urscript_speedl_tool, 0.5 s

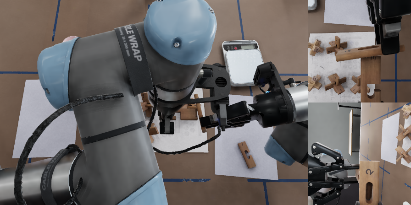R 124 512 138, -95 27 -15, 27 96 3, 28. L 28 509 159, 0 100 0, -1 0 -100, 28. Camera 809, 1 94 34, 100 -1 0

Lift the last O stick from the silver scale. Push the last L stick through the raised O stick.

speedl(in_tool([-0.003, 0.004, 0.006, 0.13, 0.07, 0.03]), a=5) # right
rq_move(254) # right
speedl(in_tool([-0.001, 0.000, 0.001, 0.00, 0.00, 0.00]), a=5) # left
rq_move(254) # left
